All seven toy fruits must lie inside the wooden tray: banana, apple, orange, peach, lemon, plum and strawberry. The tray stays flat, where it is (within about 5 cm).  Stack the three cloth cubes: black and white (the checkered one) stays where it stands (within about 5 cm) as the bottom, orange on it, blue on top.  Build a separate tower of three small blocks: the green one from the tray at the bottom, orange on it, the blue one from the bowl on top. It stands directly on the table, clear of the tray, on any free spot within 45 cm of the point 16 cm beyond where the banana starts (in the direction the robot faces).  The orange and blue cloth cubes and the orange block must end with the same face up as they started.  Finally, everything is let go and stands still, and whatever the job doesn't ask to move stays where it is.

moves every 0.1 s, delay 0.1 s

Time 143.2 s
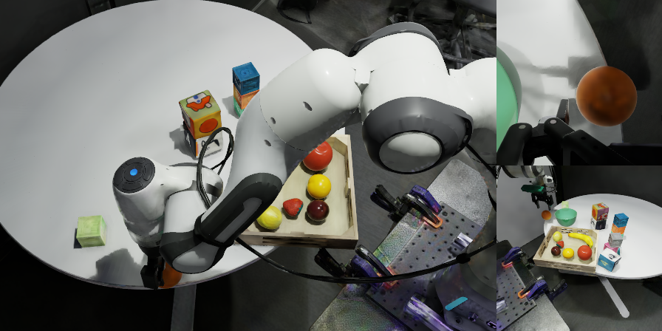C555 R457759364502600499478500402088e549621363

R489527502501500503500
R489523502501500503500
R490520502501500503500
R491518503
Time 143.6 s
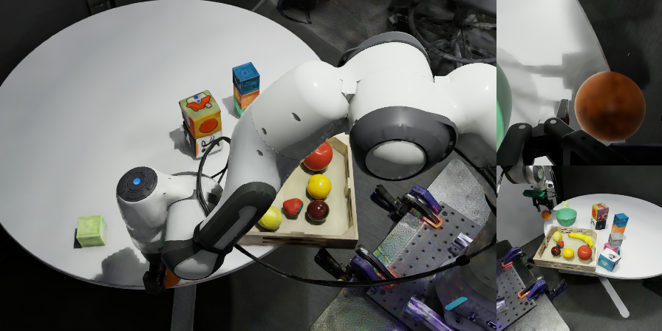C555 R457765364502600499478499403088e547625364

R492517503
R493517503
R493514502
R493512502
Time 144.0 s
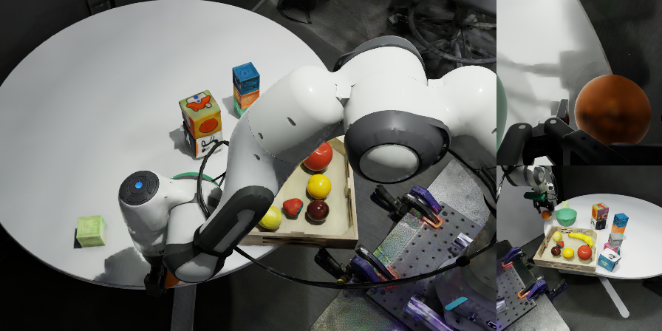C555 R457768364502600498478499403088e546627364

R493510502
R493508503
R493508503
R493508503
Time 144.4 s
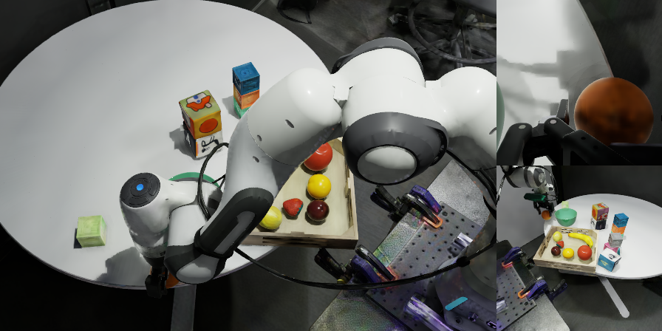C555 R457769364502600498478499403088e545627364

R493508502
R493508502
R493507502
R495507502501500502460
R497505501501500501460
R498503501501500500460
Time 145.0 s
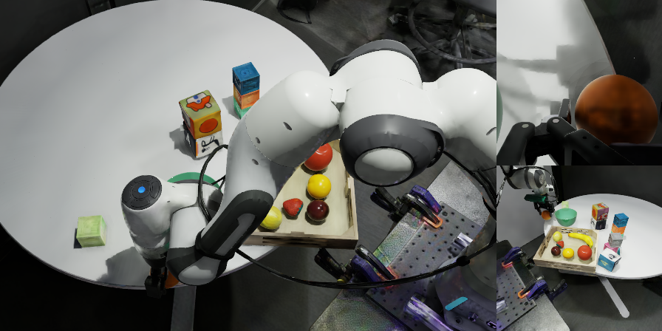C555 R456771365500600499478499403079e545628364

R499500500500500500460
R500500500500500500460
R501500500500500500460
R501500500500500500460
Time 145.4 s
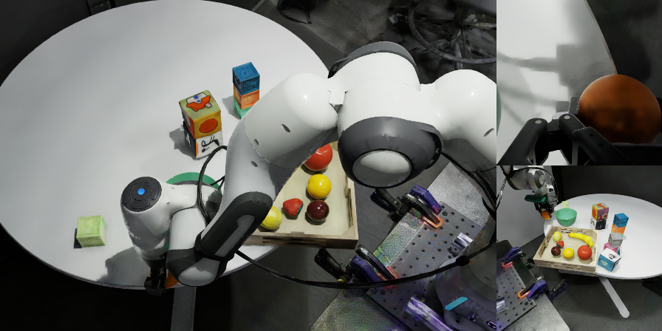C555 R455771365500600500478500403070e544629364

R506489499
R511478499
R511456499500501500490
R512435499500503500490
R519419503500504499490
R523433501499503498490
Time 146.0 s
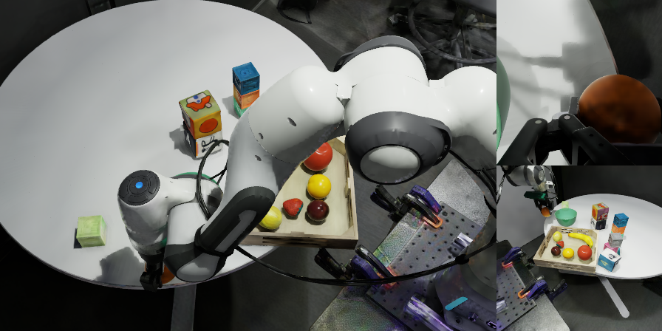C555 R453764366498600501477501403070e547625363

R530432503498504497490
R539448510497505497490
R546458517497505497490
R551465522497505497490
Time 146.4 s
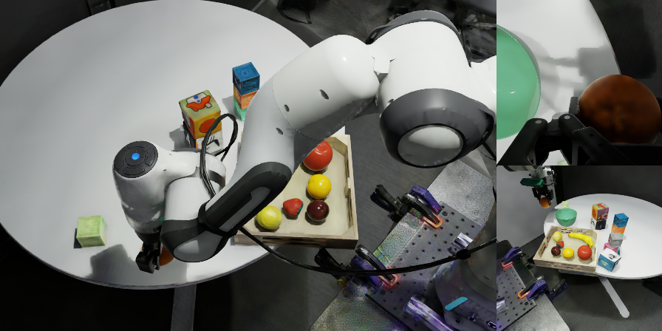C555 R456747369497600502473502404070e555614363

R555477524497503497490
R556486525497502498490
R556493525497501498490
R543495516
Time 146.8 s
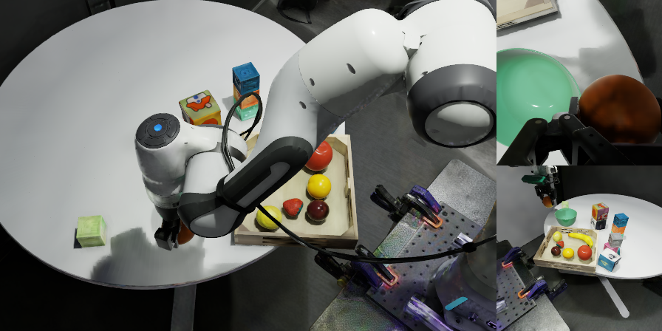C555 R467742379500600502467502406070e562607365

R541497516498500500490
R541499518
R545500523498500501490
R537498518
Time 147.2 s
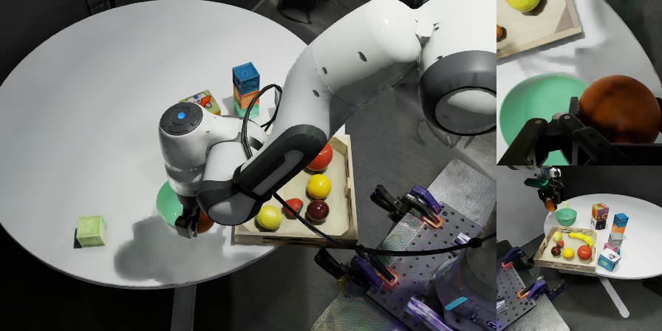C555 R476744385501600502464502407070e566605367

R538498520
R539498521498500501490
R543500524
R537498518
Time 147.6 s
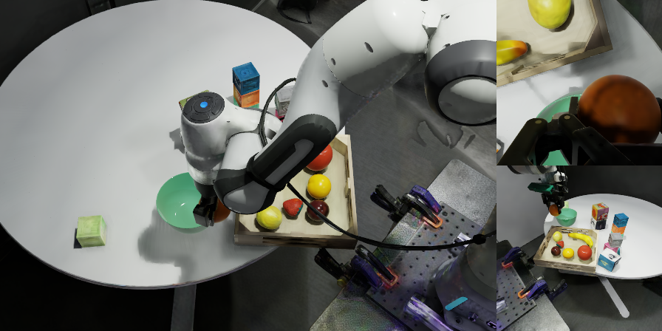C555 R484747393501600502463502407070e568603369

R538498519498500502490
R539498519
R542499523498500502490
R536497517
